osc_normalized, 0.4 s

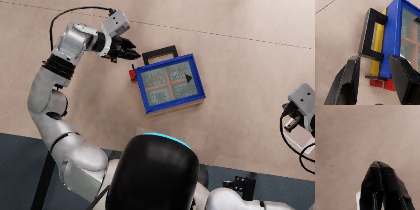R 291 -254 110, 33 48 -82, 86 -52 4, 0. L 322 156 89, 26 -71 -65, -66 -62 43, 34. Camera 56 7 920, 17 6 -98, 30 -95 0

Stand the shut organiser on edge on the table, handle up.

[-0.013, -0.098, 0.001, 0.025, 0.039, -0.123, 1.00, 0.068, -0.098, -0.017, 0.279, -0.104, -0.147, 0.17]
